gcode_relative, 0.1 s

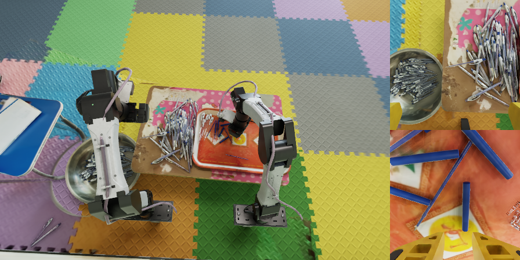R 361 -144 41, -2 0 -100, 85 -52 -2, 23. L 274 274 317, 48 -1 -88, -1 -100 1, 94. Camera -132 35 984, 46 1 -89, 4 -100 1

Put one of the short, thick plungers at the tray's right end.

T1 G91 G1 X-0.4 Y0.1 Z0.0 A0.0 B0.0 C0.0 S21.9
